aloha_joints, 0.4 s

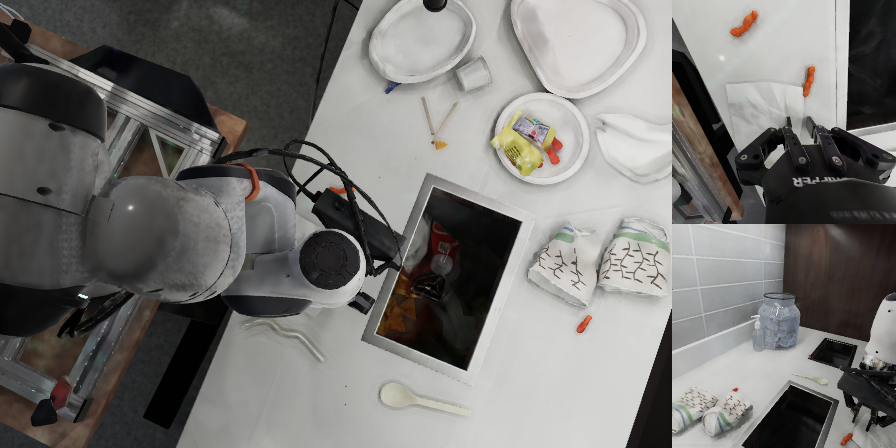R joints -10 7 23 -161 -16 168 126, 353 104 14, 1 -1 -100, 99 -14 1, 32. Camera 403 16 1271, -7 14 -99, 90 43 0
[-0.172, 0.125, 0.397, -2.811, -0.279, 2.940, 2.199, 0.36]

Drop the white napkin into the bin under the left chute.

[-0.165, 0.147, 0.388, -2.805, -0.290, 2.947, 2.209, 0.00]
